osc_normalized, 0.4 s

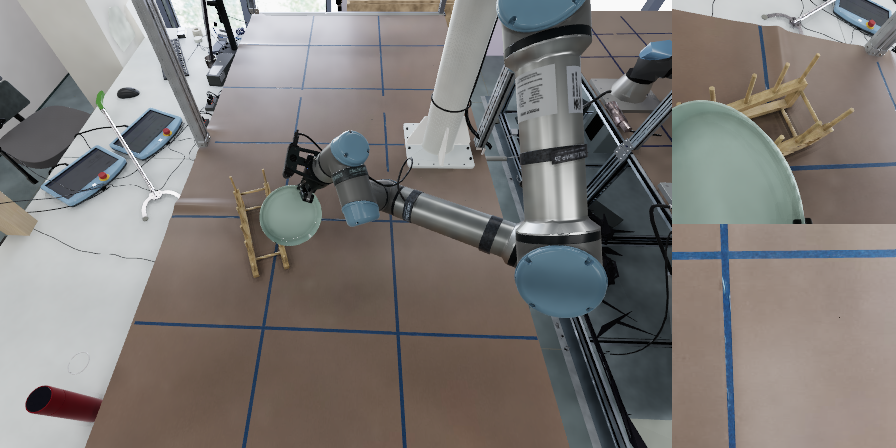R 419 -887 164, -9 -4 -100, -2 -100 4, 87. L 497 469 266, 46 -35 -82, -12 -93 34, 3. Camera 362 1114 1016, 3 -57 -82, -100 -3 -2

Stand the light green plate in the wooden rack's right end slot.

[0.000, 0.000, 0.000, 0.000, 0.000, 0.000, -1.00, 0.016, -0.024, 0.111, -0.044, -0.061, -0.047, 1.00]
